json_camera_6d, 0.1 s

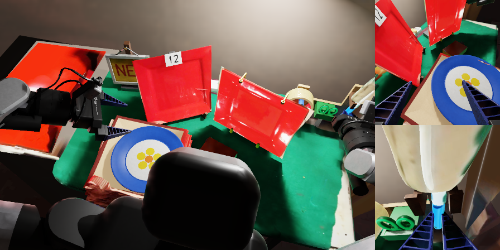R 524 -42 928, 24 -59 77, 95 29 -7, 15. L -174 -21 805, 85 9 51, 24 80 -55, 91. Camera 843, 0 -56 -83
{"right": {"position": [0.524, -0.042, 0.928], "rotation": [0.179, -0.753, -0.633, 0.954, 0.290, -0.075], "gripper": 0.015}, "left": {"position": [-0.174, -0.021, 0.805], "rotation": [0.458, -0.592, -0.664, 0.243, 0.801, -0.546], "gripper": 0.091}}

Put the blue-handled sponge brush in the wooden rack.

{"right": {"position": [0.524, -0.042, 0.928], "rotation": [0.180, -0.758, -0.627, 0.954, 0.290, -0.076], "gripper": 0.028}, "left": {"position": [-0.174, -0.021, 0.805], "rotation": [0.458, -0.591, -0.664, 0.245, 0.802, -0.546], "gripper": 0.092}}
